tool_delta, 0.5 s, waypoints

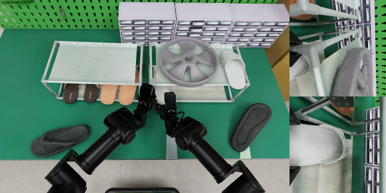R 112 920 447, -7 55 83, 100 0 8, 72. L 41 829 473, 26 38 89, 96 0 -28, 12. Camera 969, 1 89 46, 100 -1 0

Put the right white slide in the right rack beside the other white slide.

R507506552499500501513 L500500500500500500488
